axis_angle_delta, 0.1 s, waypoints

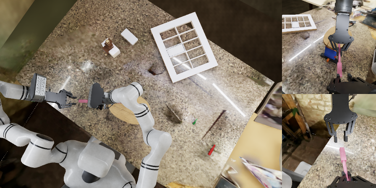R 248 172 201, -32 49 -81, 90 42 -11, 8. L 202 261 225, 25 -64 -73, -86 -50 14, 25. Camera 292 -54 1163, 10 5 -99, 48 -88 1

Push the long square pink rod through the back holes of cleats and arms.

right position: -0.9 0.4 0.0; rotation: -0.34 -0.11 0.93 3.0; gripper: 0.0
left position: -0.9 0.5 -0.4; rotation: 0.70 -0.05 -0.71 3.0; gripper: 2.7
